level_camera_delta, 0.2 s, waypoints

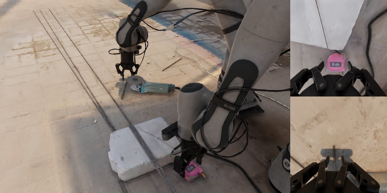R -107 725 1155, -1 99 -17, 100 0 -8, 50. L 171 720 504, 9 99 -12, 78 0 62, 89. Camera 742, 0 60 80, 100 0 0

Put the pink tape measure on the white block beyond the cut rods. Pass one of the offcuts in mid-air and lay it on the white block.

R496504502500500500450 L498506501501501499445
